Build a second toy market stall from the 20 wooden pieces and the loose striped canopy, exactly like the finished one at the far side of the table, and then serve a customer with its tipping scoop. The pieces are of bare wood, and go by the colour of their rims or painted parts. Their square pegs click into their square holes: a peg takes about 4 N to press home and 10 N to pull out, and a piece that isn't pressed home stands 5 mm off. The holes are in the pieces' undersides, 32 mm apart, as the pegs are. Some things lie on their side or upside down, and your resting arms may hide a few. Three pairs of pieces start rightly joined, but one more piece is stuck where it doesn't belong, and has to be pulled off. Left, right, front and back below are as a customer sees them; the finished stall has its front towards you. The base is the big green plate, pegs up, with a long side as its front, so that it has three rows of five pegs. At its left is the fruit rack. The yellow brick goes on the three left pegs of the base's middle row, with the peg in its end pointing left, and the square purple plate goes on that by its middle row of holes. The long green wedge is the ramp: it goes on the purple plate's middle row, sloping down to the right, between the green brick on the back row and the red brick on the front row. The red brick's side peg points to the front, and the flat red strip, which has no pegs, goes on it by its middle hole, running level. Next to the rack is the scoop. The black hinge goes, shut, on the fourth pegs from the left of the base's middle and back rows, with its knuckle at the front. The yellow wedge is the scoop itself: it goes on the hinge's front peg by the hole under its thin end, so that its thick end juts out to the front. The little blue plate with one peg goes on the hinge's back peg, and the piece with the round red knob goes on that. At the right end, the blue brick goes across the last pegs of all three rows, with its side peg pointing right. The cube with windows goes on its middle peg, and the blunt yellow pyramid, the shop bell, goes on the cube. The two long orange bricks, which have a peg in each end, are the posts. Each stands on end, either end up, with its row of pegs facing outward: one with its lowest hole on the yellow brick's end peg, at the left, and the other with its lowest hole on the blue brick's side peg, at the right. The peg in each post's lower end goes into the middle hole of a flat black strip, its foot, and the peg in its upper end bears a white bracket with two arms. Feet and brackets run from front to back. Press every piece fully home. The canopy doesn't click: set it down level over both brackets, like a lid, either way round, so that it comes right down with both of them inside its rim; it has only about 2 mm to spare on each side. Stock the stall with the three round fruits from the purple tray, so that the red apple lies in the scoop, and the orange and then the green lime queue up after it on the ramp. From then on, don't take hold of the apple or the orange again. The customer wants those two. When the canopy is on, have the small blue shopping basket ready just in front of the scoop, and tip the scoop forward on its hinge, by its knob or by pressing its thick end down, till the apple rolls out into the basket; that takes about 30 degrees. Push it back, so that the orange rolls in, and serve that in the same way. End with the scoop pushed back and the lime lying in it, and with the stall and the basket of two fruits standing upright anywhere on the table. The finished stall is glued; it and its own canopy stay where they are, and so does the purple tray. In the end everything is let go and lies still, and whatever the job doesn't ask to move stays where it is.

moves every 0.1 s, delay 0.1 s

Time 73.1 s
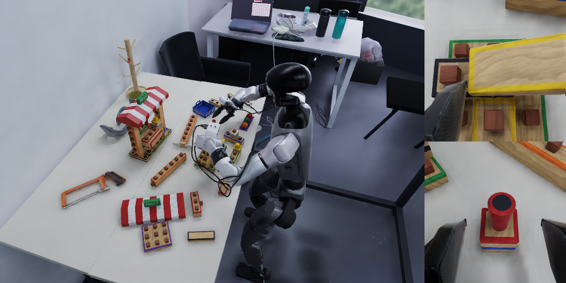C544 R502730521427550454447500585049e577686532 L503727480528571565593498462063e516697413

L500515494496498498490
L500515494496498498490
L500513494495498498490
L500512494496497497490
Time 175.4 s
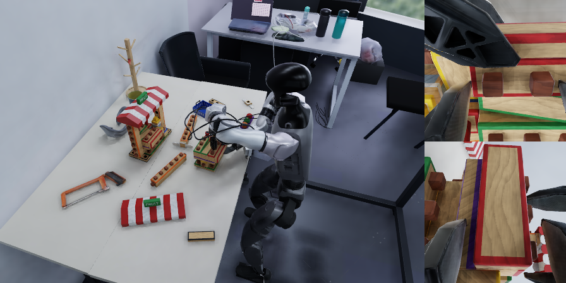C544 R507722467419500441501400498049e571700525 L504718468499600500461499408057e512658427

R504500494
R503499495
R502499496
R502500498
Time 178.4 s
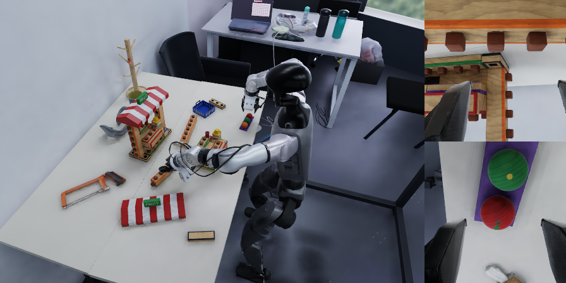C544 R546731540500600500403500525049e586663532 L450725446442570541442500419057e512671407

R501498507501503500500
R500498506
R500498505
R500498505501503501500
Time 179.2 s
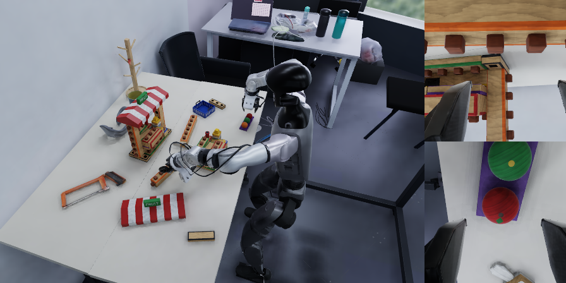C544 R546731542501600500404501528049e586663532 L450725446442570541442500419057e512671407

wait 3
R500509500
R499518499
R499522499
R501520500
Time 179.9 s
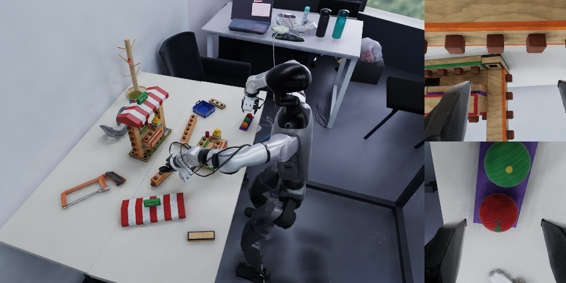C544 R546735542500600499404500528049e585665532 L450725446442570541442500419057e512671407

R501514501
R501510501
R500506501
R501503500
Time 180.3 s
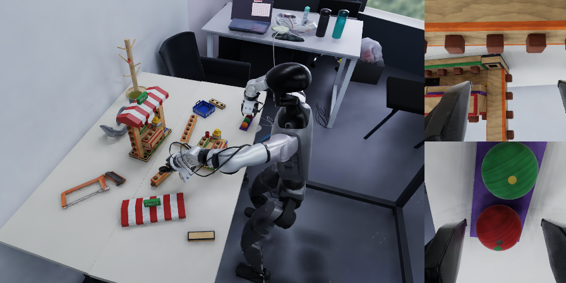C544 R546739542500600500404500529049e584668533 L450725446442570541442500419057e512671407

R501502499
R501502499
R501502499500499499470
R500502499500499499470
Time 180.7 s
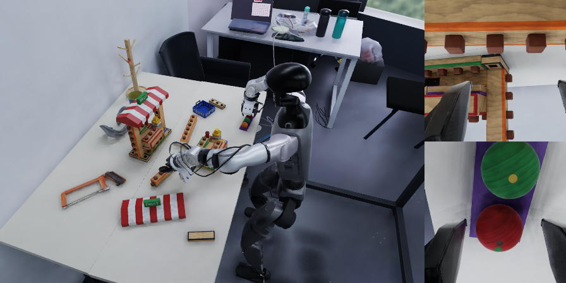C544 R546739542500600500404500529043e584668533 L450725446442570541442500419057e512671407

R500501499499499500483
R500501499499499500490
R500501499499500500490
R500501499500500500490
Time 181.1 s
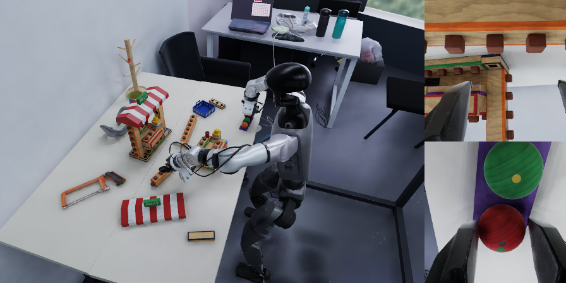C544 R546739542501600500404500528030e584668533 L450725446442570541442500419057e512671407

hold
R500491499
R500480499
R490472482498500506490
R479470465496501512490
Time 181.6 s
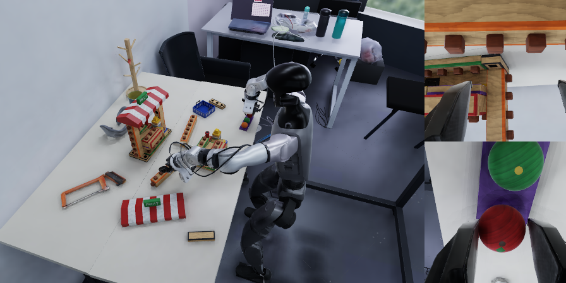C544 R546736542501600501404500528030e585666533 L450725446442570541442500419057e512671407

R469469446493500516490
R465466439493498518490
R464465435493496516490
R467465435494494514490
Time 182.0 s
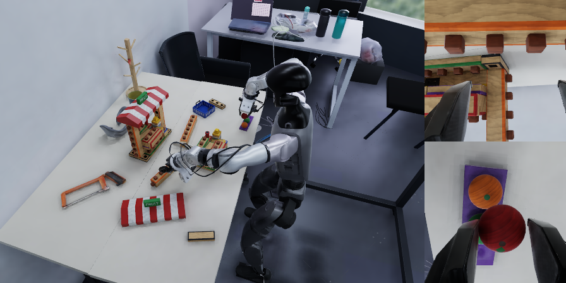C544 R536726525483598493405485528030e584663532 L450725446442570541442500419057e512671407

R469465435495492511490
R473465438497492508490
R476467439499490505490
R479471442501490502490
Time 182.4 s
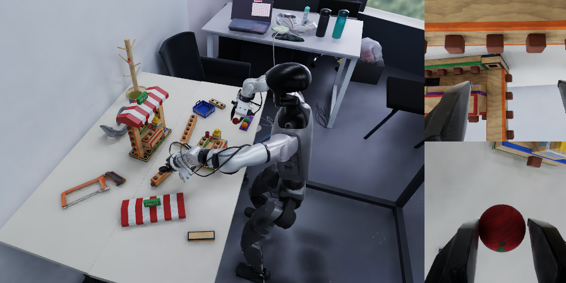C544 R523713499470594482405473518030e570670532 L450725446442570541442500419057e512671407

R481477441504487495490
R482480440507485491490
R478499462513485485490
R475517483518485481490
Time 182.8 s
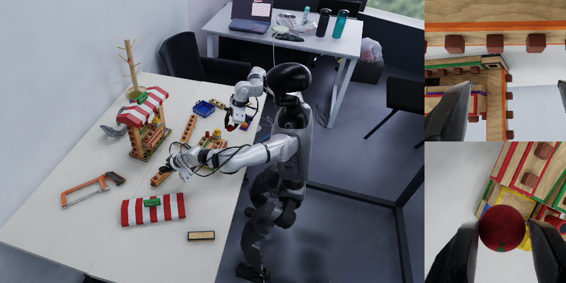C544 R516704476478596480403477495030e545666520 L450725446442570541442500419057e512671407

R470530511518488483490
R467533526516489488490e490498484
R474529528510494494490e496501494
R483526518506495497490
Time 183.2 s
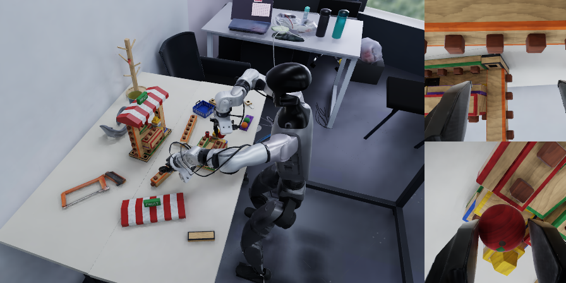C544 R507714479499600497402498480030e538663511 L450725446442570541442500419057e512671407

R492520506502497499490
R495516502
R495506500
R496500500
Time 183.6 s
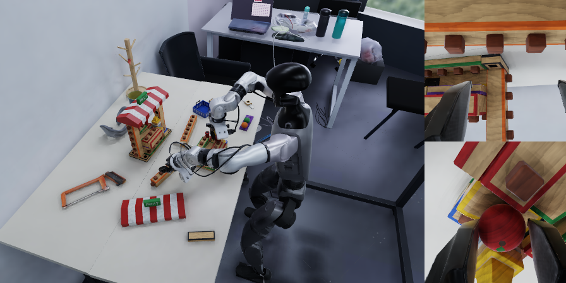C544 R505722482503600500403503477030e537666510 L450725446442570541442500419057e512671407

R496498500
R497498500
R497498500
R497498500
R498497500
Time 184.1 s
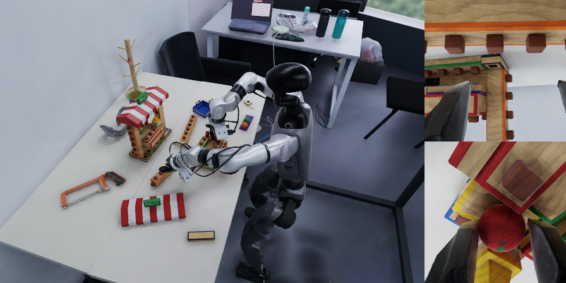C544 R504722482502600501403502476030e537666510 L450725446442570541442500419057e512671407

R498497499
R499498499
R498498499
R499498499
R499498499
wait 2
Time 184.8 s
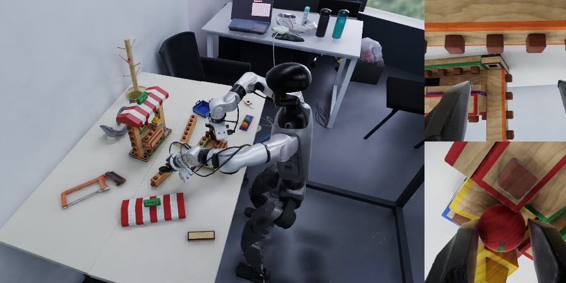C544 R504722482501600501403501476030e536666509 L450725446442570541442500419057e512671407

hold
hold
R500500500499500500514
R500500500500500500512
R500500500500500500508
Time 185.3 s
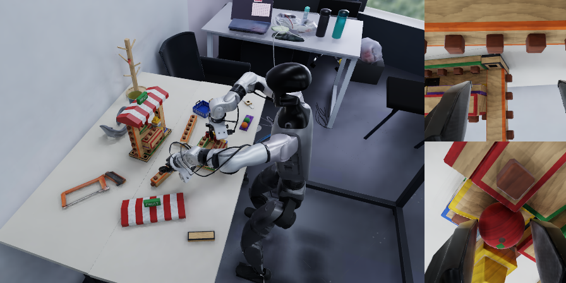C544 R504722481500600501403501476037e536666509 L450725446442570541442500419057e512671407

hold
hold
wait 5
R501491500
R501481500
